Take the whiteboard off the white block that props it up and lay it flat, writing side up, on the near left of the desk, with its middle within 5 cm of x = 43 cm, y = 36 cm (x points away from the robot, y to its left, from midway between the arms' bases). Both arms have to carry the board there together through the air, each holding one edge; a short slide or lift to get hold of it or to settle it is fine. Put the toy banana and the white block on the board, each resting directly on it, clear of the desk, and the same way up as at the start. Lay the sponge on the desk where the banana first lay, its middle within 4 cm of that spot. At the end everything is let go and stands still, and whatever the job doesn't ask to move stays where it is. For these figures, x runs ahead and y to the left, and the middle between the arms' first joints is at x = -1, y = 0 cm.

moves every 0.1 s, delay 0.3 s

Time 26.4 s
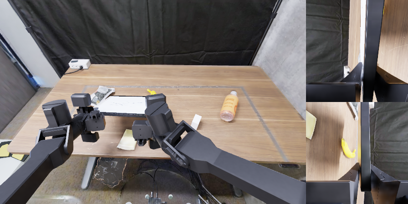C547 R496606334470544585496411544009 L441612344516542589505590457008

R489502500500499501492 L487502498500497502492
R487503499500498502492 L486503498500497502492
R486504500 L485503498500497502492
R486505500500498501492 L484503498500497502492
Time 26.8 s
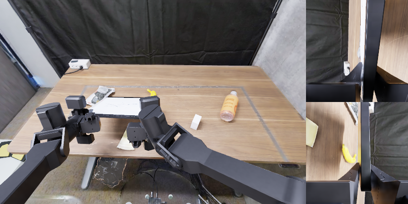C547 R491608334467543584496410544009 L436614343511542590504590457008

R486504500501498501492 L484503498500497502492
R486504500501498502492 L484504497500497502492
R486503500 L484503498501497502492
R488502499 L487502498501497502492
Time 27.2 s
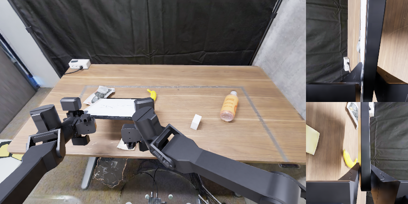C547 R485610334464542583496410544009 L430615342507543590504590457008

R489503500500499501492 L488503498500497502492
R488503500500498501492 L486503498500497502492
R486504500 L484503498500497502492
R486504500501499502492 L484503498500497502492
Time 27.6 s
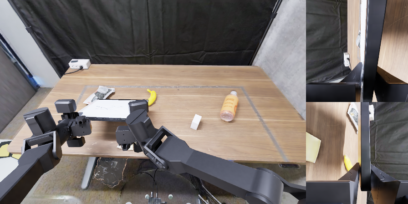C547 R480612334462541583497410543009 L425616341503542591503591458008

R486504500500499502492 L484503497500497502492
R486504500500498501492 L484503497500497502492
R486503500 L484503498500497502492
R489503500501499501492 L488502499500497502492
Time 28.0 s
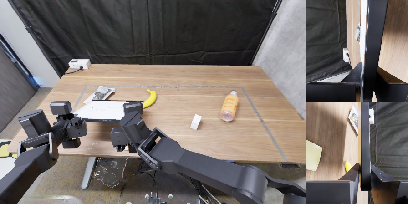C547 R475614334460540582497410543009 L420618341499542591503591458008

R489503500500499502492 L487501498501497502492
R487504500500498502492 L485503498501497502492
R486504501 L484503497500497502492
R486505501500499501492 L484503497500497502492
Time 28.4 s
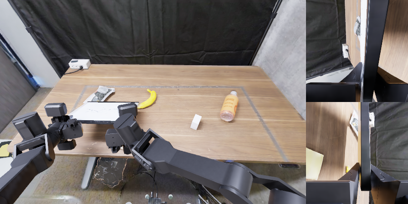C547 R470616334457540581498410543009 L414619340495542591502591458008

R486504500500499501492 L484502498500496502492
R487505501501498502492 L484502498500496502492
R487504501 L484502498500497503492
R490503501 L488501498500498502492
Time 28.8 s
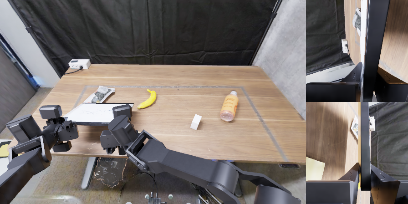C547 R465618334455539580498410543009 L409620339491542590502591458008

R490503500500499501492 L489502498500498501492
R489503501500499501492 L486502499501497502492
R486506500500498501492 L484503498501497502492
R487503500 L485502498500497502492
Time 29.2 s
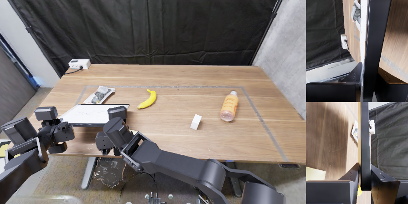C547 R460620334452538579499410543009 L404622338486542590501591458008

R489506501500498501492 L486504498500497502492
R488507500 L487506499500497502492
R489509500500499501492 L487507498500498502492
R490508501 L487506498500498502492
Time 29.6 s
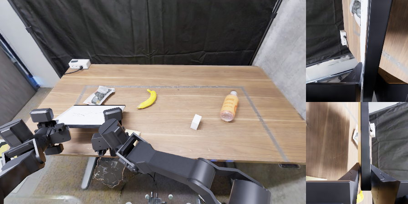C547 R454623334450537578499410543009 L398623337483541589501591458008

R492509500500499501492 L490507499
R494507501 L492508500
R496508500 L494508499
R496508500 L494507499501498501492
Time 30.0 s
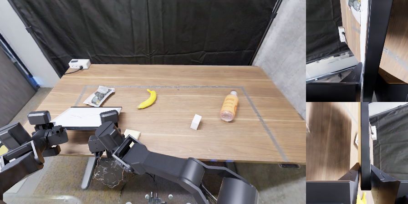C547 R450626334448537577499410543009 L394627337480541589500591458008

R497507501 L495506499
R497506501 L495505500
R498503501 L496504500
R499503500 L497503500
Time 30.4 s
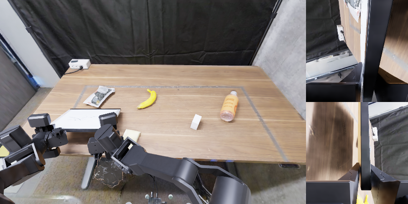C547 R449629334448537577499410543009 L392630336479541589500591459008

R499505500 L497504500
R500506501 L497503500
R499504500 L497504500
R499504500 L497503500
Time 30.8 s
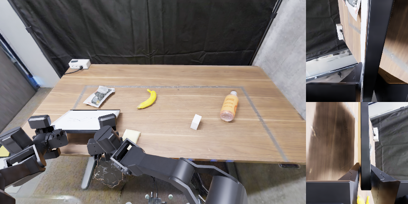C547 R448632334447537577499410543009 L391632336479540589500591459008

R499503500 L497503500
R500503501 L497503500
R500504501 L497503500
R499504500 L497503500
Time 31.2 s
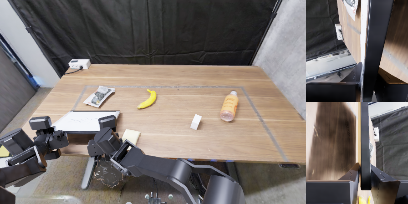C547 R447634334447537577499410543009 L391634336479540589500591459008

R499504500 L497504500
R500504501 L497503500
R500504501 L497503500
R500502501 L497501500
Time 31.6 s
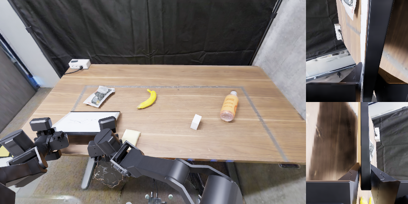C547 R447635334447537577499410543009 L390636336479540589500591459008

L498501500
hold
hold
hold
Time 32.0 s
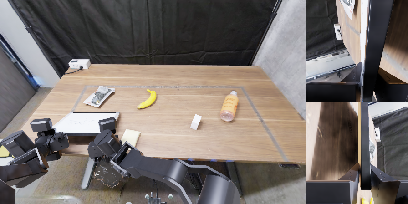C547 R446636334447537577499410543009 L390637336479540589500591459008

R502506502495500501540 L499504501495500501540
R503511504490500501540 L499510501490499501540
R503514505489500500540 L500512501488499500540
R500514500489501498540 L502511499489500500540
R499513495489503497530 L501510497490500500531
R499512493490504497520 L500511495490500500521
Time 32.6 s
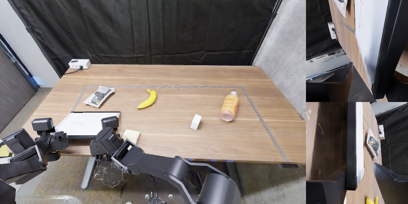C547 R448639336448542575501413550046 L389639336476547585499587451045

R499512494490504497500 L500510496491500500500
R499513491487502498500 L501511493488500500500
R499513490484501499500 L501511490485500500500
R499508492489500500500 L501507493489500500500
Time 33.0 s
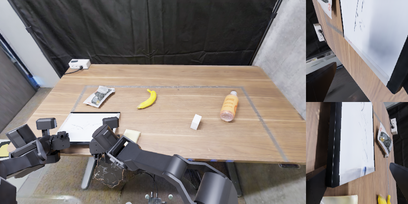C547 R448644334454556569500422563085 L389644335476560576500578438087

R499504491496499500500 L501501492496501500500
R499502487 L500499489
R499501484 L501500486
R499502483 L501500485
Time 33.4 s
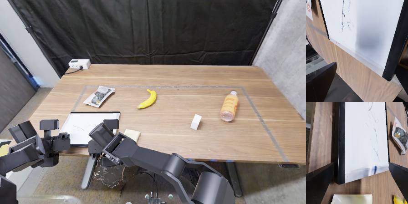C547 R448647331455565561501432573086 L389647332476571567499568427086

R500501488 L501500489
R500481486 L501479487
R501461481 L501458483
R500446488 L501444490
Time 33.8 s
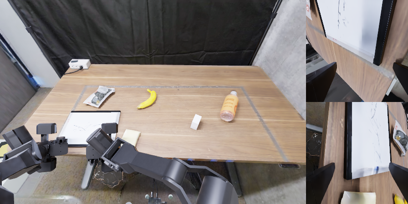C547 R447646325454565561500432573086 L389647326476571567499569427086

R501446496 L501444499
R502468502 L502466502
R500491499 L501489500
R499504498
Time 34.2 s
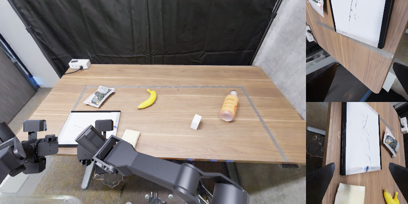C547 R447628321455565561501431573086 L389628322477570567498569427086

R500504499
R499502499
R499502499
hold
